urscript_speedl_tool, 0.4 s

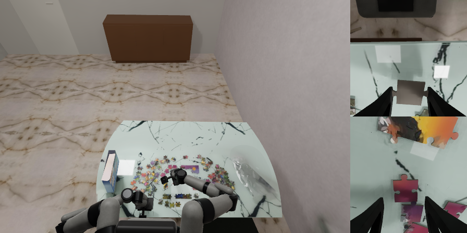R 48 1220 495, 1 100 1, -34 0 94, 45. L -148 1218 323, -1 100 0, -100 -1 1, 37. Camera 1245, 2 74 67, 100 -3 0

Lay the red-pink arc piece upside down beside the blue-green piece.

speedl(in_tool([0.006, 0.002, 0.008, 0.00, 0.00, 0.00]), a=5) # right
rq_move(129) # right
speedl(in_tool([-0.005, 0.001, 0.014, 0.00, 0.00, 0.00]), a=5) # left
rq_move(165) # left
